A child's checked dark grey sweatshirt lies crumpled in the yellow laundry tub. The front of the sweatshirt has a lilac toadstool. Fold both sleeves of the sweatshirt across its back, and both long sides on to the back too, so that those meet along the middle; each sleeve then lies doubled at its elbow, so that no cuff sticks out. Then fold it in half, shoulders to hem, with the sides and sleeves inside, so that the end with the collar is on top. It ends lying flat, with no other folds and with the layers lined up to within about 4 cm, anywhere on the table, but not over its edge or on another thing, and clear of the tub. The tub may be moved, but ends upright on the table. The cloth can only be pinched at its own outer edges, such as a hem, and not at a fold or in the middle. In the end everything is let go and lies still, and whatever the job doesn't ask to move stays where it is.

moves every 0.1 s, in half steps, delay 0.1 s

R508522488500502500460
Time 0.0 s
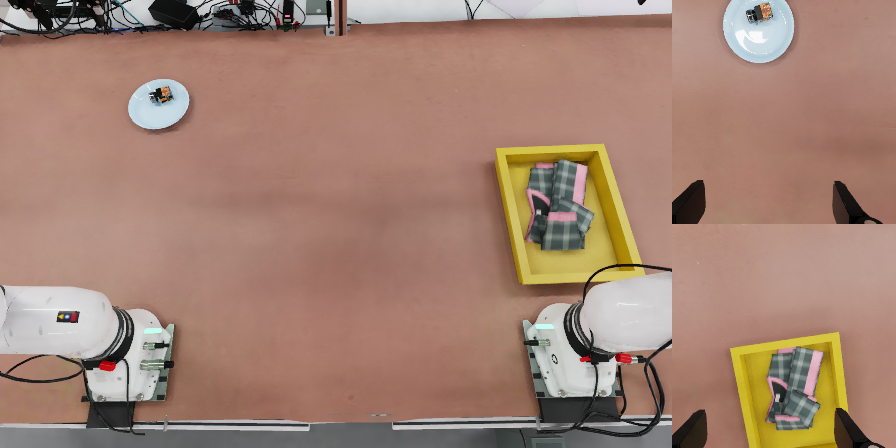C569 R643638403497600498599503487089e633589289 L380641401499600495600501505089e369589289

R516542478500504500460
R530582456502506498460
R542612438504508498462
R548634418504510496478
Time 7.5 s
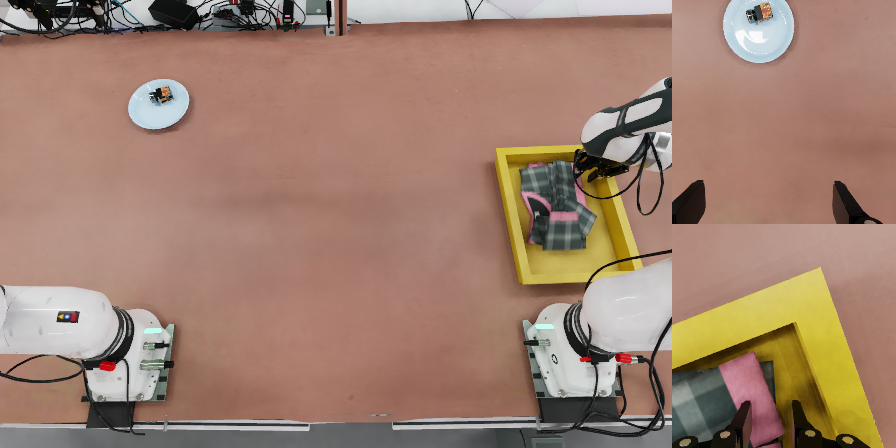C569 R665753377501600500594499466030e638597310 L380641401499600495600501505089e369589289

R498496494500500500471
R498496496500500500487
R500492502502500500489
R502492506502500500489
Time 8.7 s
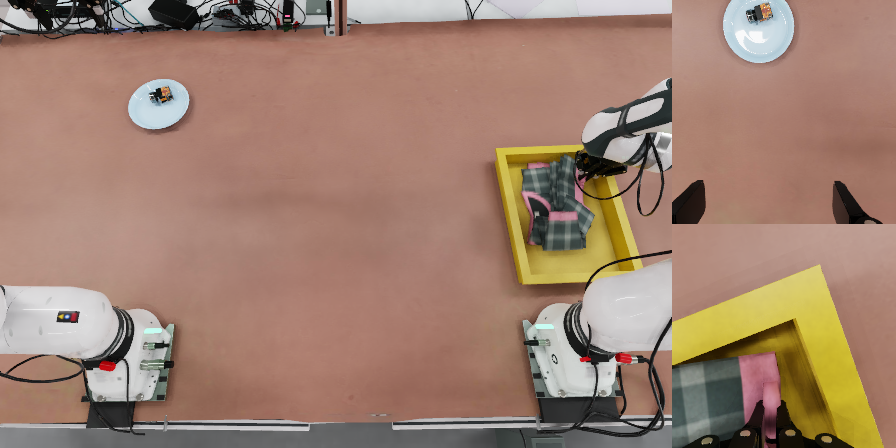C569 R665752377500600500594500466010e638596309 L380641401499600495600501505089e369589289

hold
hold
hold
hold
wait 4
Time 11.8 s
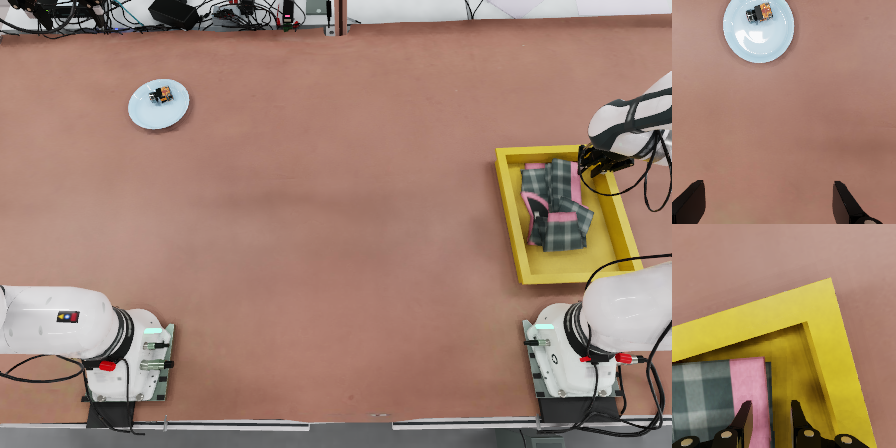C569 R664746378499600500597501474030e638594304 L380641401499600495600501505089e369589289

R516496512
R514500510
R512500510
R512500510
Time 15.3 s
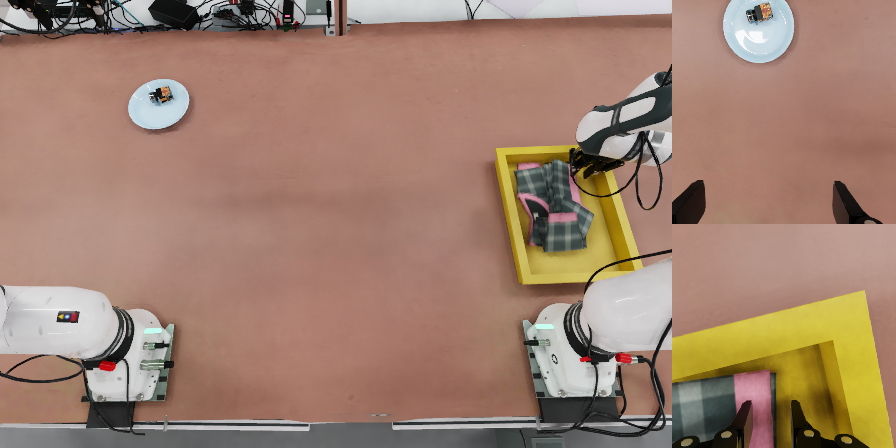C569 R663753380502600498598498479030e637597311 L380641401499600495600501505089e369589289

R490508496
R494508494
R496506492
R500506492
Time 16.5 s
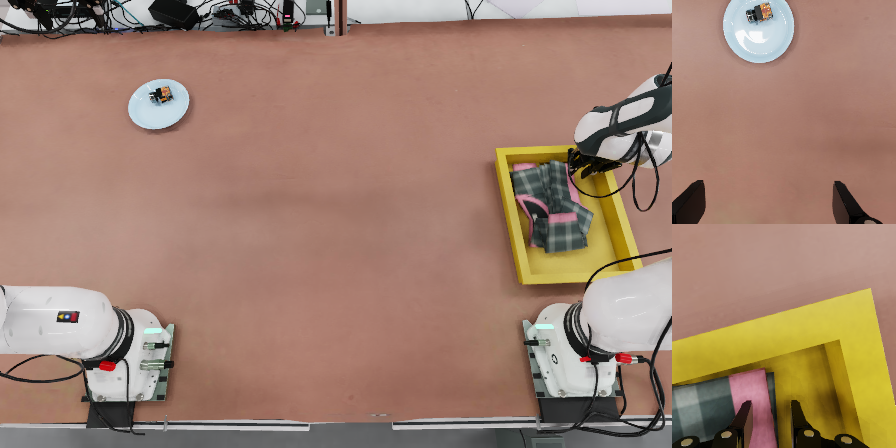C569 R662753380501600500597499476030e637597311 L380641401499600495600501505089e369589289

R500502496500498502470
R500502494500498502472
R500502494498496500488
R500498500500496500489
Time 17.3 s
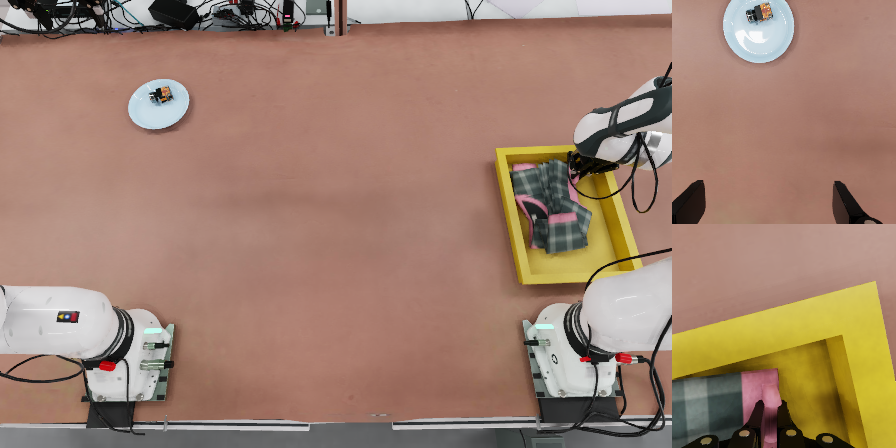C569 R662754379501600500597499477011e637597312 L380641401499600495600501505089e369589289

R500494502
R500494500
R500496500
R500496500
R500496500
R500496500
R500496500
R500496500
R500496500
R500496500
R500496500
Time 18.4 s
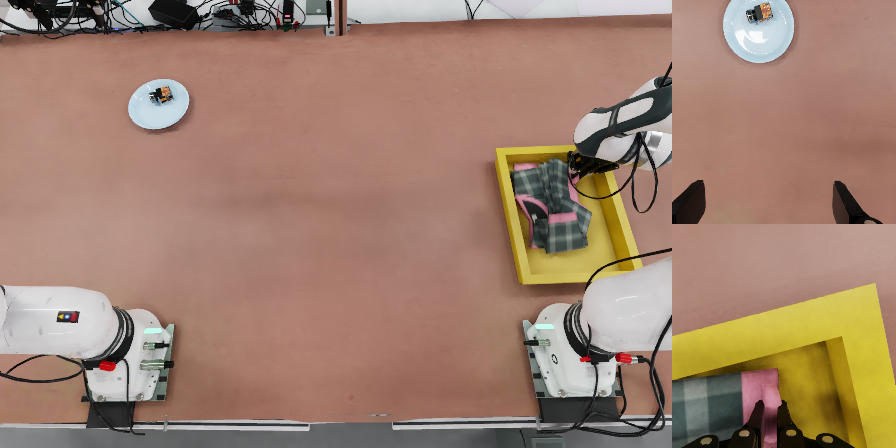C569 R662754380501600500597499477011e637597312 L380641401499600495600501505089e369589289

R500496500
hold
hold
hold
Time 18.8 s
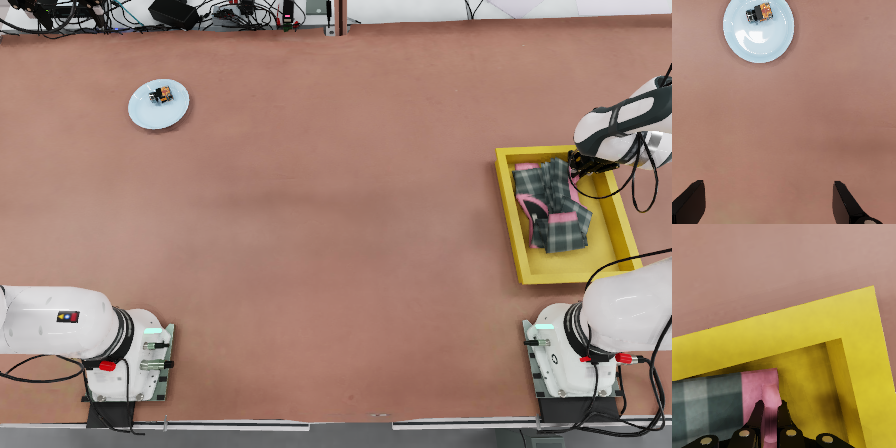C569 R662754380501600500597500477011e637597311 L380641401499600495600501505089e369589289

hold
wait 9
R500480498
R500462498
R500428498
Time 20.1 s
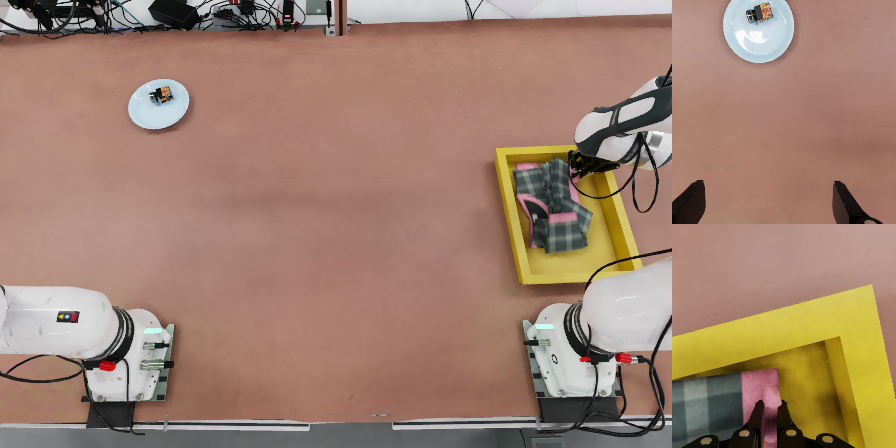C569 R662754380501600500597500477011e637597311 L380641401499600495600501505089e369589289

R498398498
R498362492504498498490
R496338486508500494490
R492326466512502492490
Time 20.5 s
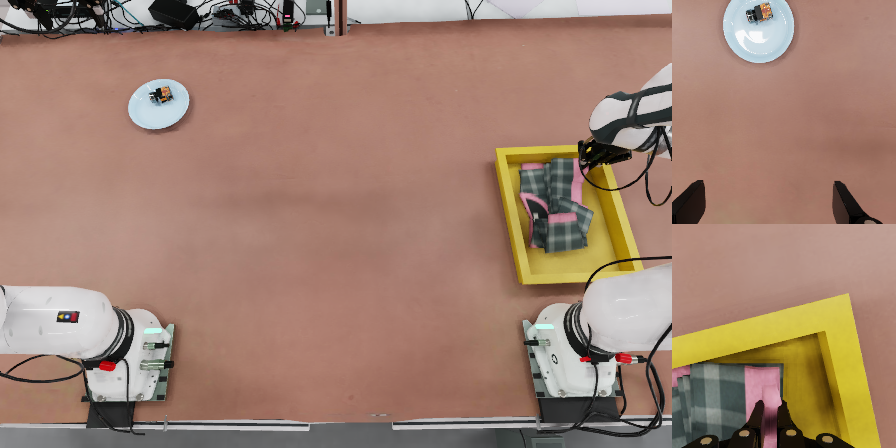C569 R662740380499600501598502478011e637592298 L380641401499600495600501505089e369589289

R488322446514502492490
R486324428516504492490
R490328420516504492490
R496328418522502490490
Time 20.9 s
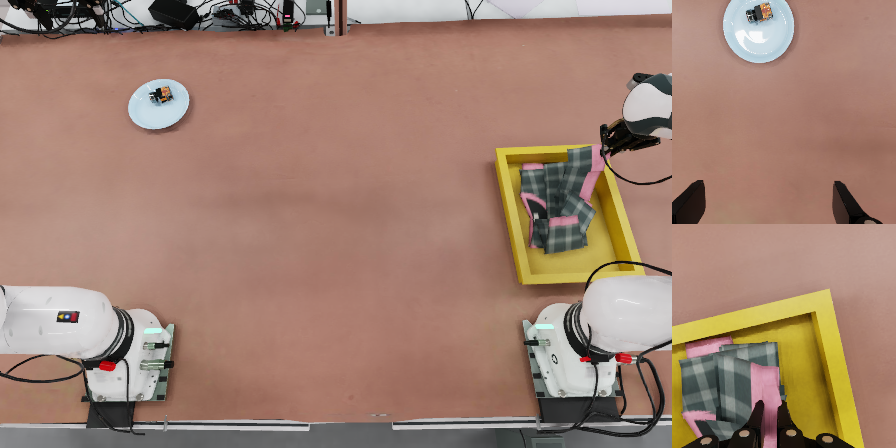C569 R659714374499600507598503479011e634589270 L380641401499600495600501505089e369589289

R498328422528498488490
R502328424534492488490
R502330422538486486490
R506330422542482486490
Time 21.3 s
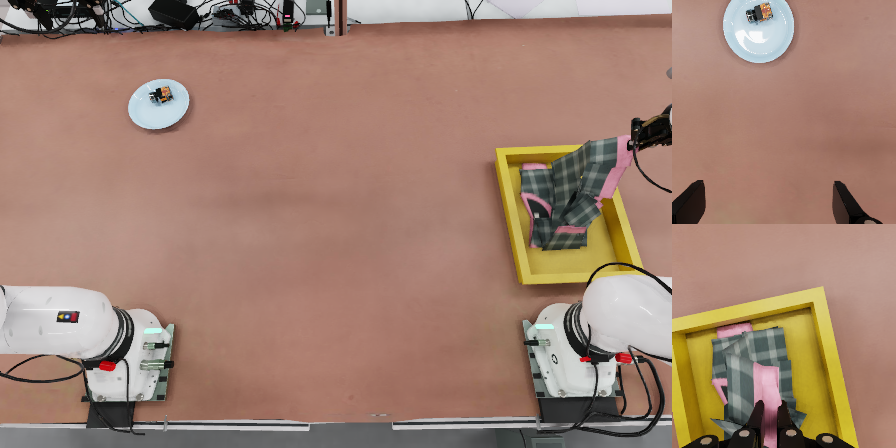C569 R656689364498598519598505483011e631597237 L380641401499600495600501505089e369589289

R508330420544482486490
R508328424546482486490
R506326430546482488490
R500322444544474490490
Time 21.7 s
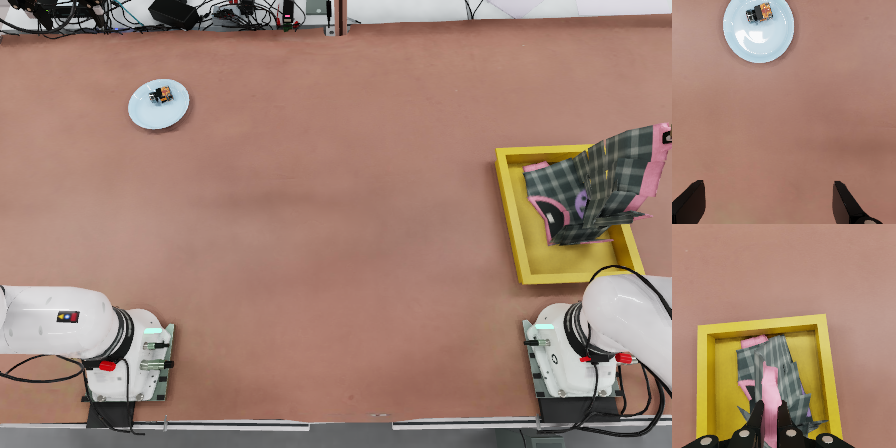C569 R654665353497592539600504496011e628617212 L380641401499600495600501505089e369589289

R496316458540468492490
R480310474528458498490
R464306488518450502490
R446306500510444504490
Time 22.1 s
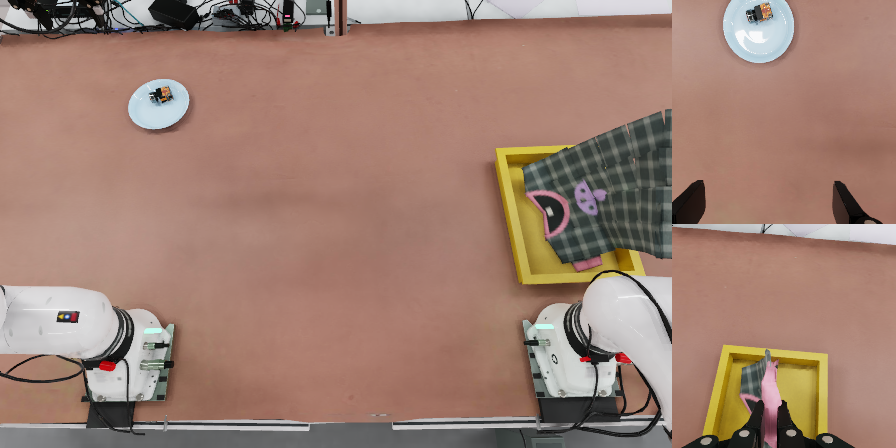C569 R651641344492583555599500516011e632633201 L380641401499600495600501505089e369589289

R436308508506444504490
R426316516504442504490
R418324522502442502490
R404342524500436502490
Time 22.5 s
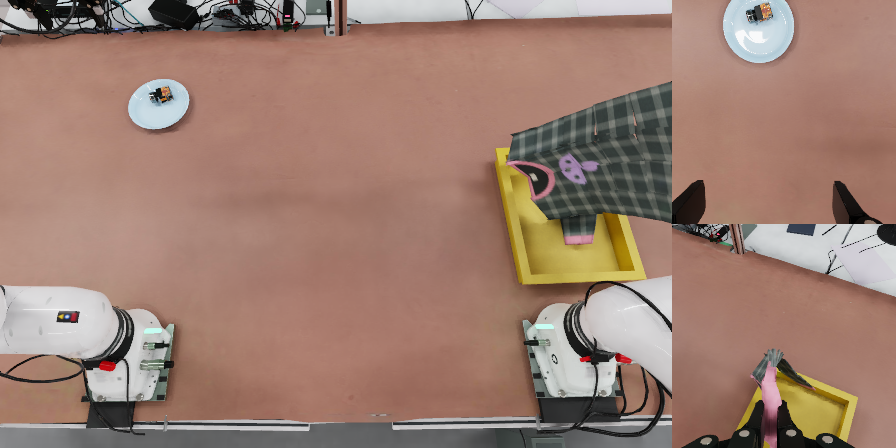C569 R639616340471578556589500546011e648631204 L380641401499600495600501505089e369589289

R390358524500430500490
R372378522500424500490
R360394520498422500490
R348412516498424502490
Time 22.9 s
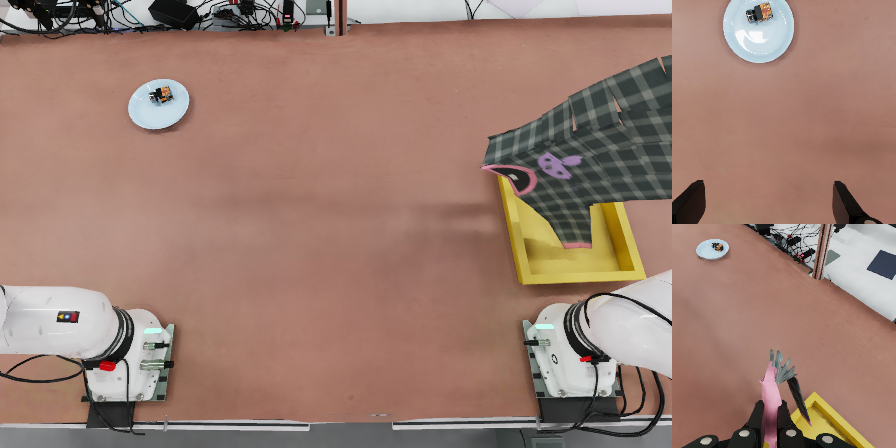C569 R620598337450575542563499577011e662621216 L380641401499600495600501505089e369589289

R342422514496426500490
R346436516498434500490
R352446518498440498490
R370458520498452498490
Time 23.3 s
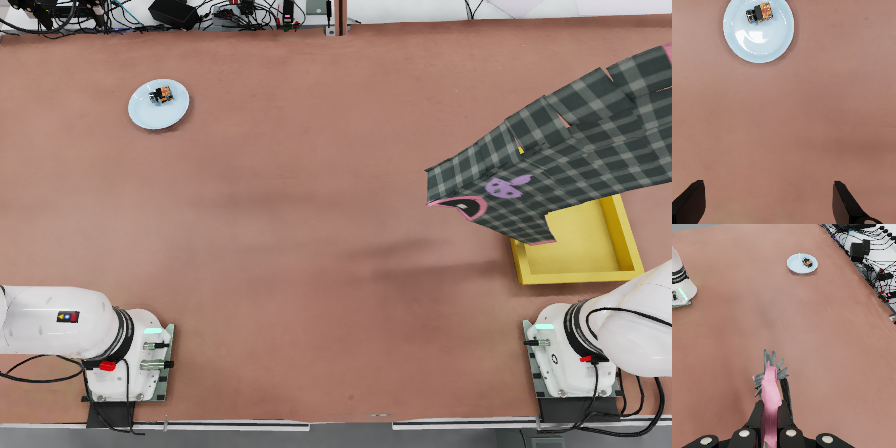C569 R597590334435574519527499596011e670612231 L380641401499600495600501505089e369589289

R384468522498460496490
R404474524498472496490
R420478526498478496490
R446480528498488496490
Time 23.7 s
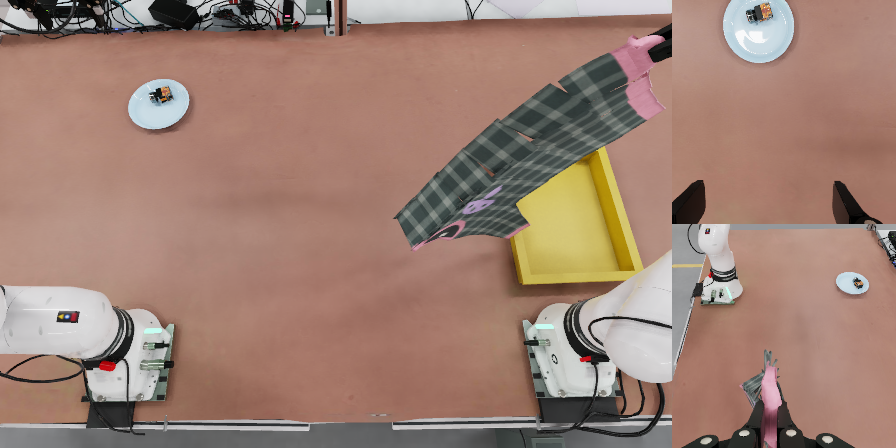C569 R581587332432573503503498600011e671606242 L380641401499600495600501505089e369589289

R464482530
R478484530
R484484530496506498490
R486486530496506498490
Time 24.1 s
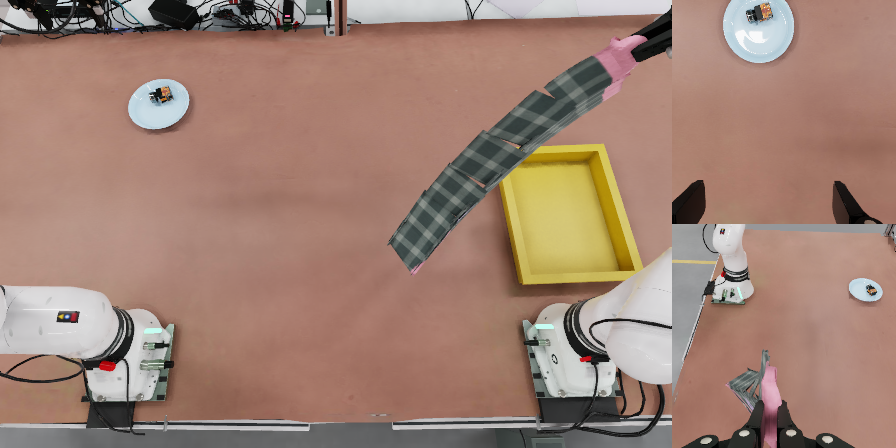C569 R578587332432573500497498600011e670603246 L380641401499600495600501505089e369589289

R486486530496506496490
R486488530496506496490
R486492524496506496490
R488496518496504496490
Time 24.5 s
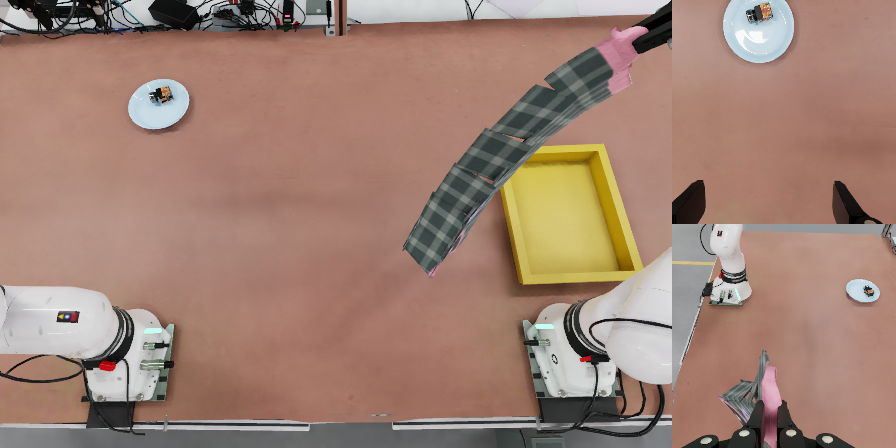C569 R577585334432573500498498600011e669602247 L380641401499600495600501505089e369589289

R492500508
hold
R504500494
R506498492
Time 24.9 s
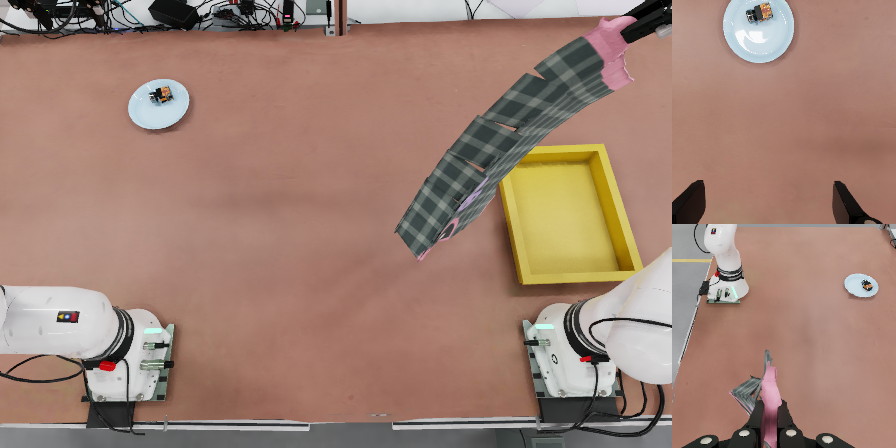C569 R575585337434575500500500600011e666600249 L380641401499600495600501505089e369589289

R506500492
R504502492
R504504492
R504504492
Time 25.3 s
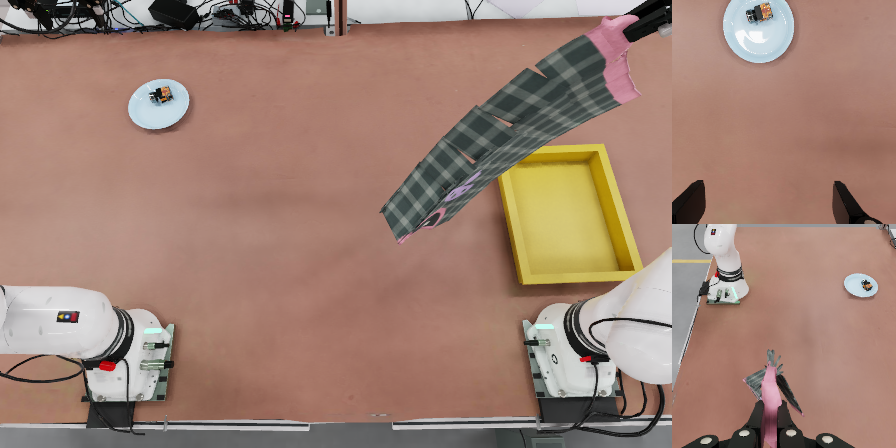C569 R575584336434575500500500600011e666600249 L380641401499600495600501505089e369589289

R504504492
R502504494
R502506496
R500508498
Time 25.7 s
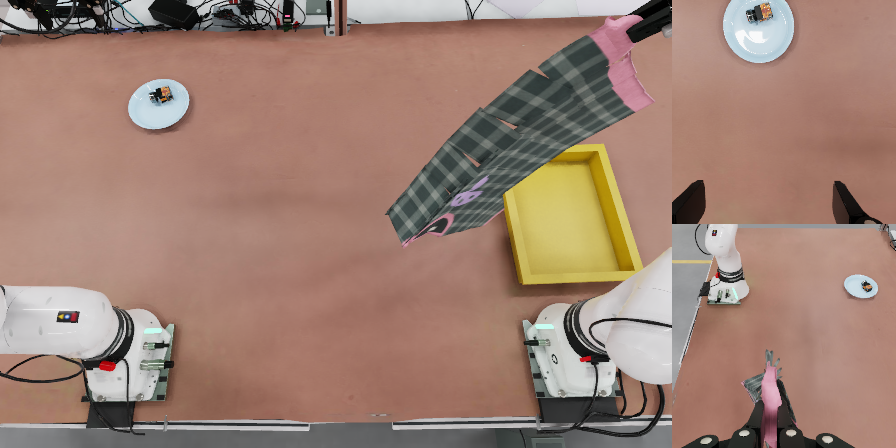C569 R576584336433575500500500600011e667600249 L380641401499600495600501505089e369589289

R500508500
R500506502
hold
R498500504
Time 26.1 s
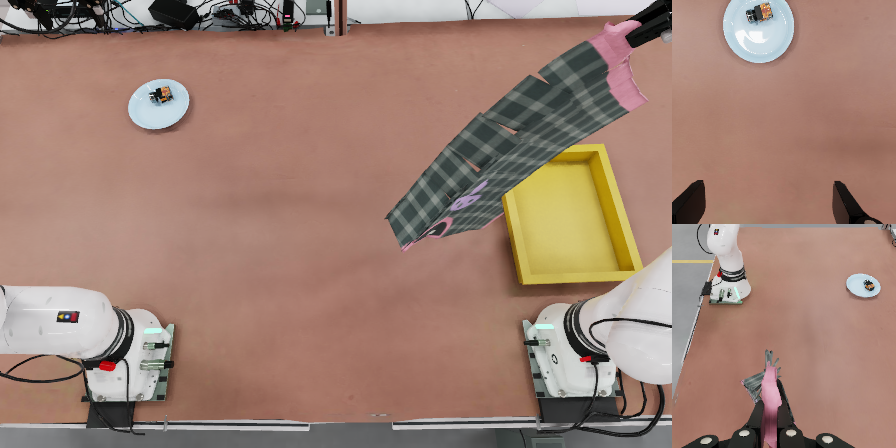C569 R576585335433575499499500600011e667601249 L380641401499600495600501505089e369589289

R498498504
R498498504
R498496504
R498498504
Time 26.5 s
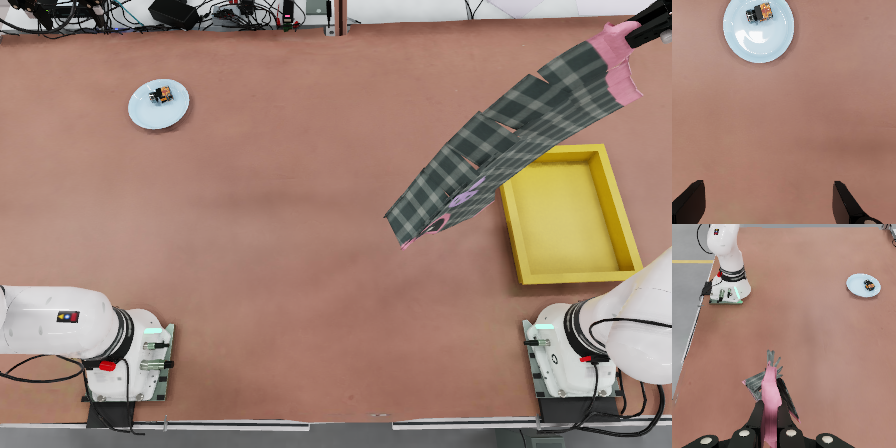C569 R576585335433575499499500600011e667601249 L380641401499600495600501505089e369589289

hold
hold
hold
hold
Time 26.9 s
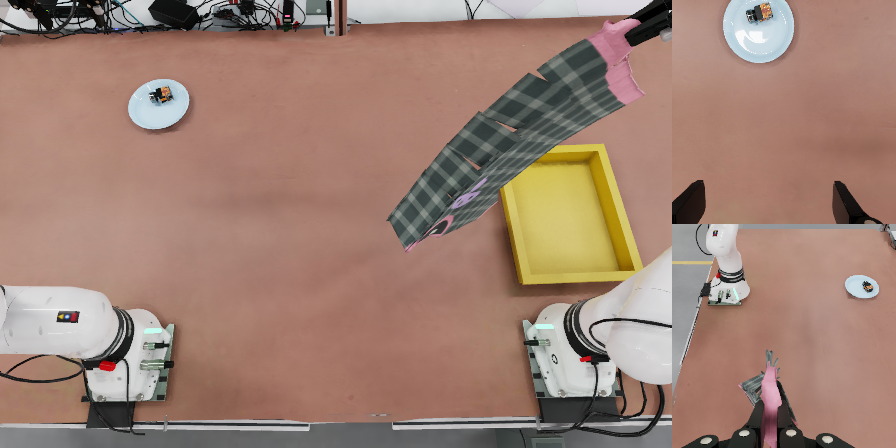C569 R576585335433574500500500600011e667601249 L380641401499600495600501505089e369589289

hold
hold
hold
hold
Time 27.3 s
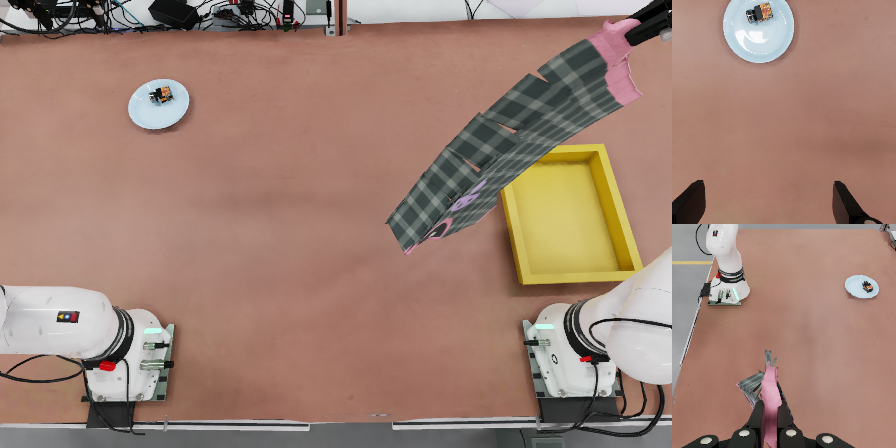C569 R576585335433574500500500600011e667601249 L380641401499600495600501505089e369589289

hold
hold
hold
hold
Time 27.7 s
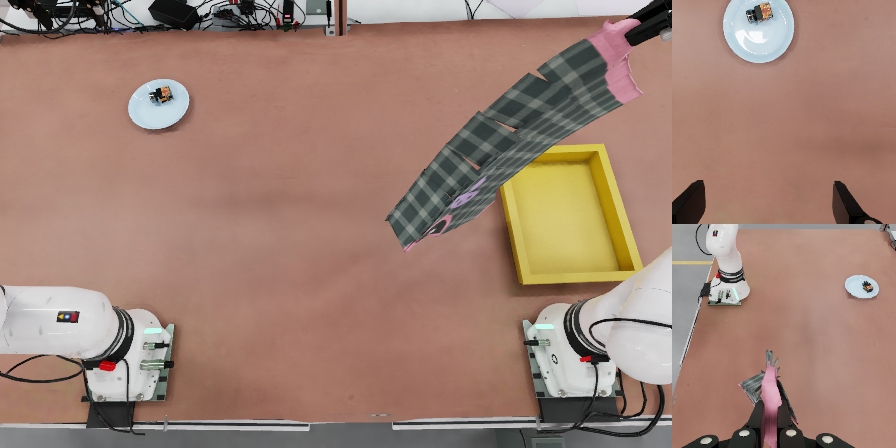C569 R576585335433574500500500600011e667601249 L380641401499600495600501505089e369589289

hold
hold
hold
hold
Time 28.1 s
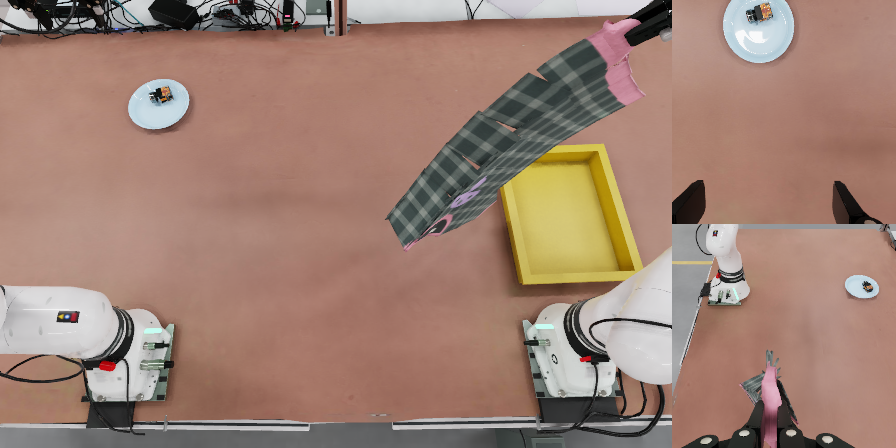C569 R576585335433574500500500600011e667601249 L380641401499600495600501505089e369589289

hold
hold
hold
hold
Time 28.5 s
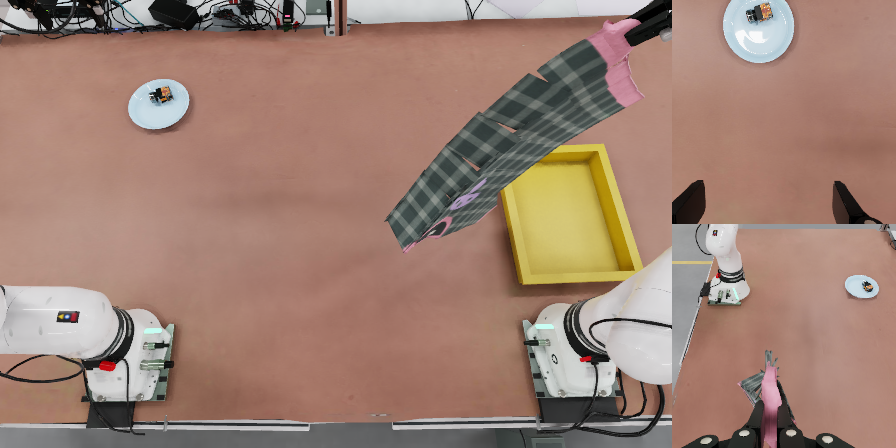C569 R576585336433574500500500600011e667601249 L380641401499600495600501505089e369589289

hold
hold
hold
hold
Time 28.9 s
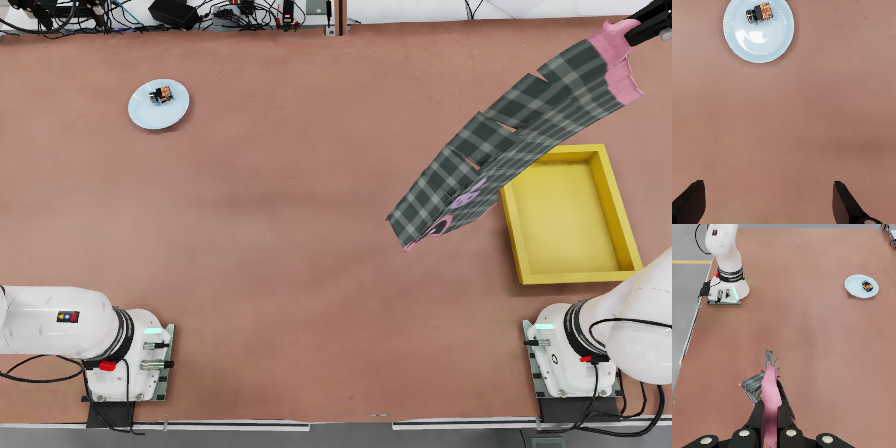C569 R576585336433574500500500600011e667601249 L380641401499600495600501505089e369589289

hold
hold
hold
hold
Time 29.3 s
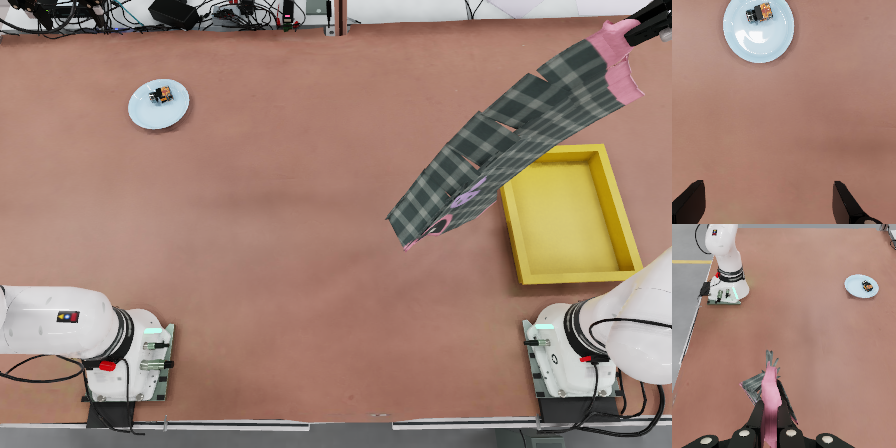C569 R576585336433574500500500600011e667601249 L380641401499600495600501505089e369589289

hold
hold
hold
hold
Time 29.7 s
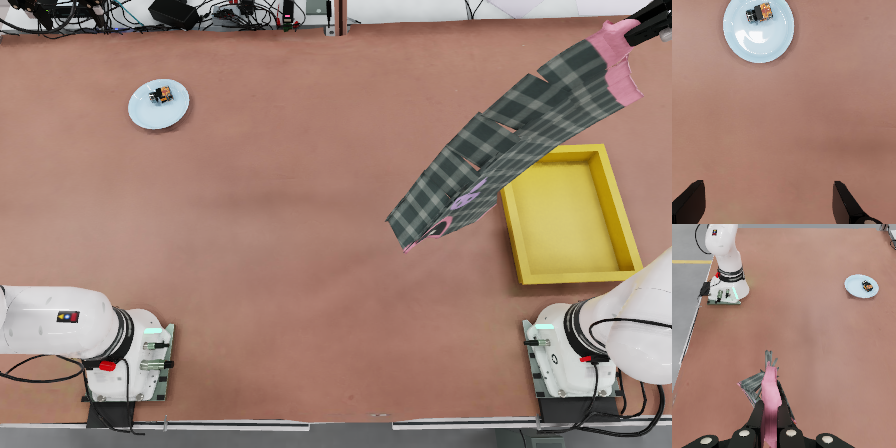C569 R576585336433574500500500600011e667601249 L380641401499600495600501505089e369589289

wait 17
R502500518500508500490
R502502536500516500490
R504504564500528500490
R504506586498538500490
R506510616496548498490
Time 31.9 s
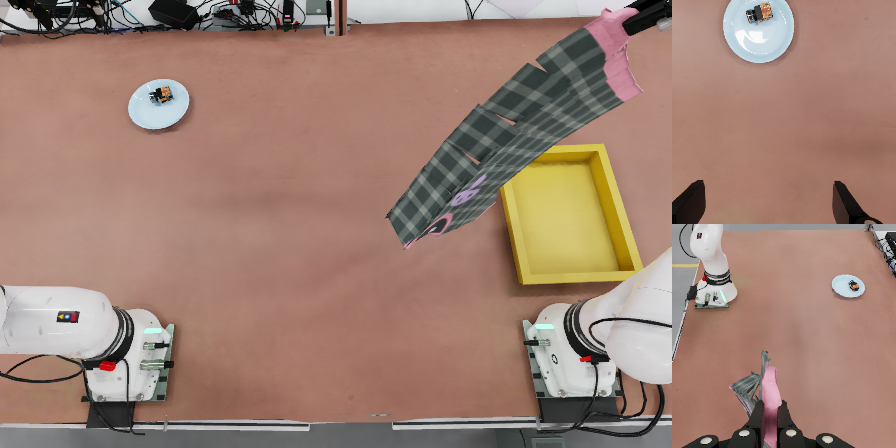C569 R576585341433574506507498600011e666600248 L380641401499600495600501505089e369589289

R504512636496556496490
R502512648496560496490
R502512652494562496490
R504512642494558496490
